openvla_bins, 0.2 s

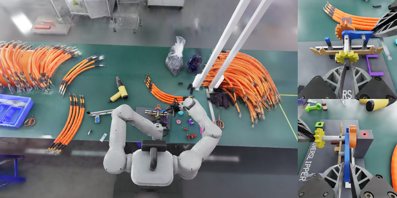R 151 109 1421, -73 27 63, 10 -87 48, 9. L 77 174 1382, 6 -29 96, 99 11 -3, 9. Camera 1395, 1 -48 -88

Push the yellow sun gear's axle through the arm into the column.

128 128 128 128 128 128 0 129 124 130 128 128 128 0
